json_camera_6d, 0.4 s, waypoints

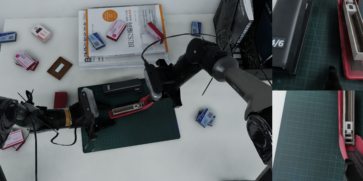R 56 11 818, -45 45 77, -29 -89 35, 25. L -86 78 876, 79 -3 61, 31 88 -36, 49. Camera 854, 0 -38 -93
{"right": {"position": [0.056, 0.011, 0.818], "rotation": [-0.847, 0.063, -0.528, -0.286, -0.892, 0.351], "gripper": 0.025}, "left": {"position": [-0.086, 0.078, 0.876], "rotation": [0.525, -0.472, -0.708, 0.305, 0.881, -0.360], "gripper": 0.049}}

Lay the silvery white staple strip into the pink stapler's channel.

{"right": {"position": [0.053, 0.012, 0.818], "rotation": [-0.845, 0.061, -0.531, -0.288, -0.889, 0.356], "gripper": 0.022}, "left": {"position": [-0.120, 0.074, 0.849], "rotation": [0.515, -0.491, -0.702, 0.350, 0.868, -0.351], "gripper": 0.050}}
